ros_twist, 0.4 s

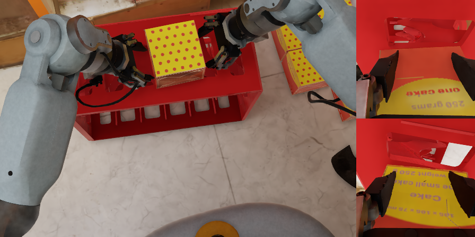R 506 -65 317, 12 46 -88, -99 2 -13, 62. L 507 53 316, 11 -47 -88, 99 -1 13, 61. Camera 162 73 1227, 23 -6 -97, -24 -97 0

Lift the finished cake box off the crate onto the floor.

right_twist: {linear: {x: -0.024, y: -0.001, z: 0.031}, angular: {x: 0.00, y: 0.00, z: 0.00}}
right_gripper: {position: 0.062}
left_twist: {linear: {x: -0.023, y: 0.001, z: 0.030}, angular: {x: 0.00, y: 0.00, z: 0.00}}
left_gripper: {position: 0.061}
